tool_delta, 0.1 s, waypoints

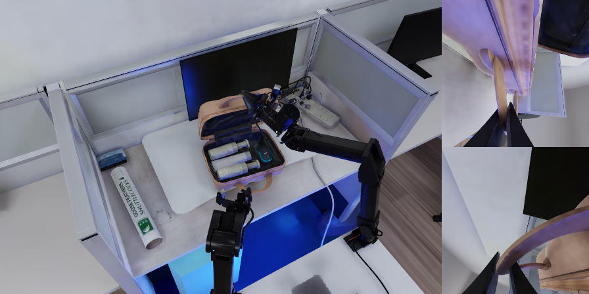R 80 717 829, -71 -29 64, -12 95 30, 13. L 109 1040 629, 35 15 93, 4 -99 14, 7. Camera 1092, 0 77 63, 100 0 0

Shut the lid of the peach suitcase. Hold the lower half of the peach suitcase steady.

R469510439490498504494 L501503500499501501493
